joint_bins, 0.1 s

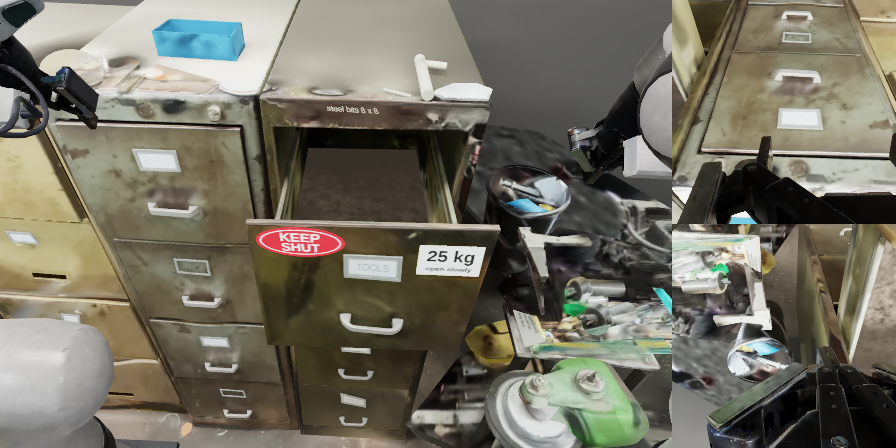R joints 7 -65 13 -160 6 120 14, 313 -290 1478, 40 0 -91, 1 100 0, 0. L joints 5 -63 6 -158 1 125 7, 350 448 1511, 49 -1 -87, -3 100 -3, 88. Camera -192 37 1828, 74 3 -67, 4 -100 0

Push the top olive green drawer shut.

133 129 139 129 134 129 139 0 128 128 128 128 128 128 128 255
